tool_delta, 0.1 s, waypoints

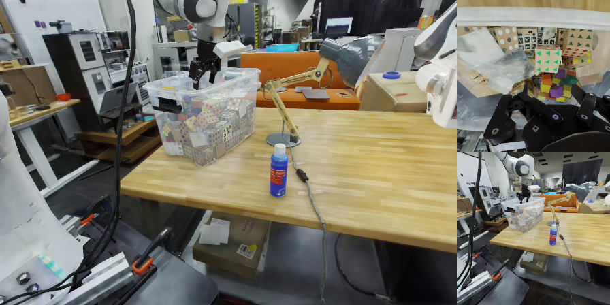R -106 194 876, -24 95 20, -58 3 -82, 87. Camera 457, -3 49 87, 100 6 0

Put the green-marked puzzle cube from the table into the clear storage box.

R491499440498503504501
